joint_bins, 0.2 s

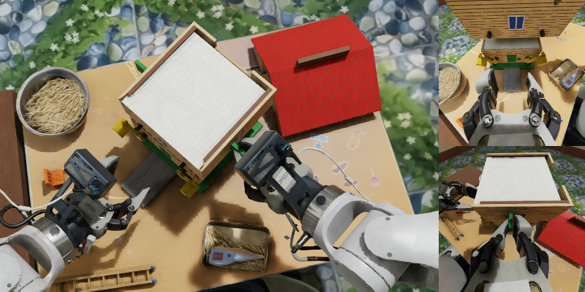R joints -41 -25 -8 -134 -34 37 7, 349 -51 164, 71 58 -41, 64 -77 1, 6. L joints 74 -27 -21 -113 46 3 5, 349 121 100, 57 -70 -42, -77 -63 0, 60. Camera 164 8 949, 25 -4 -97, -14 -99 0

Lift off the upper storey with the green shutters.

121 164 122 119 126 109 108 0 128 128 128 128 128 128 128 121
